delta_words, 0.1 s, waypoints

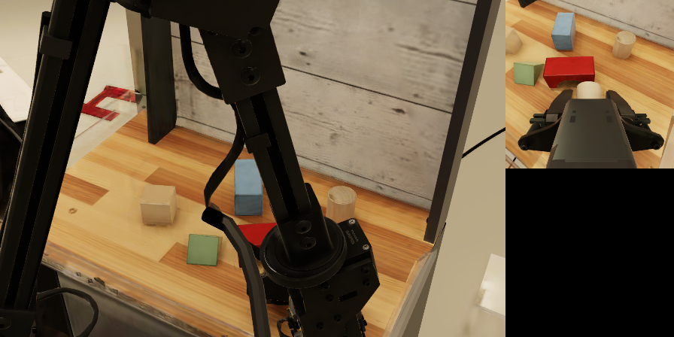R 43 438 401, -4 58 81, 100 0 5, 37. Camera 456, 0 62 79, 100 0 0

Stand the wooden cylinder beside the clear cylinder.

R left 1 down 3 tipnear 1 ccw 1 tipright 1 close 37
